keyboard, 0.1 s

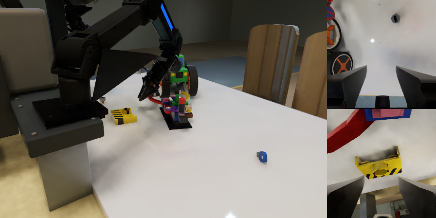R -85 300 864, -58 79 -19, 17 -11 -98, 49. L -306 159 1046, 33 91 26, -94 35 -3, 49. Camera 383, 0 37 93, 100 0 0

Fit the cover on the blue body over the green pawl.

R> a5 f5 w1 i1 q2 j1
